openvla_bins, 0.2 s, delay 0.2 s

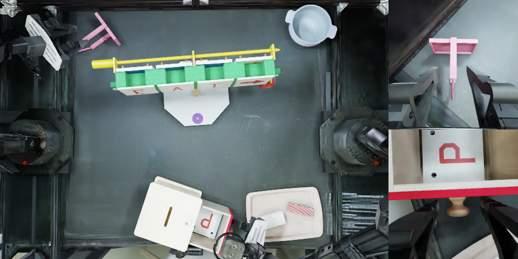R 100 291 798, -53 -15 83, 32 -95 3, 47. L -324 -263 782, 55 -36 75, 60 80 -6, 39. Camera 862, -1 -4 -100

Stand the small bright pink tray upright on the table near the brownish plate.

111 122 128 128 128 128 192 131 126 133 127 128 128 164
